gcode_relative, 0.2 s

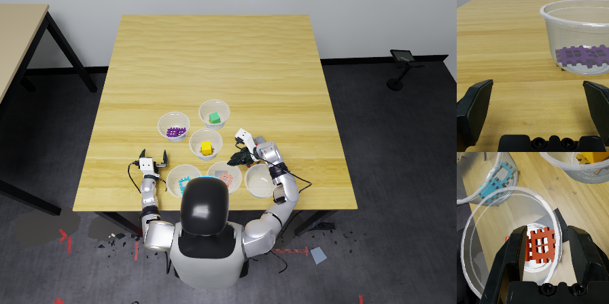R 323 -54 113, 2 78 -63, 84 -36 -41, 35. L 380 276 46, 100 5 -6, 4 -100 -6, 82. Camera -119 -49 1028, 46 1 -89, 4 -100 1

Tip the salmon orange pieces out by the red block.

T1 G91 G1 X0.8 Y10.6 Z-21.7 A0.0 B0.0 C0.0 S35.8
